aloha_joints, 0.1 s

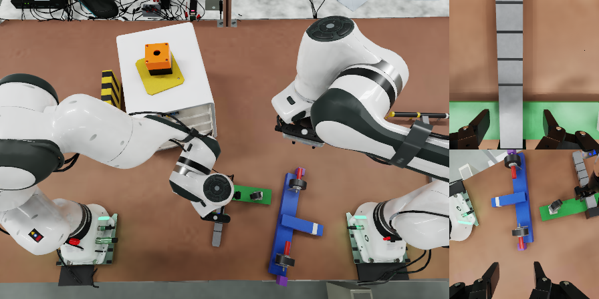R joints 33 -25 22 -126 11 92 -109, 179 -194 368, -16 -13 -98, 33 93 -18, 47. L joints -41 22 -38 -136 44 148 72, 101 40 41, 15 1 -99, 13 99 2, 70. Camera -98 20 1039, 36 0 -93, -1 -100 -1
[-0.717, 0.383, -0.665, -2.379, 0.770, 2.585, 1.265, 0.78, 0.577, -0.436, 0.378, -2.206, 0.196, 1.597, -1.897, 0.53]

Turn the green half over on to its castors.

[-0.721, 0.402, -0.654, -2.372, 0.787, 2.609, 1.256, 0.74, 0.577, -0.436, 0.378, -2.206, 0.196, 1.597, -1.897, 0.54]
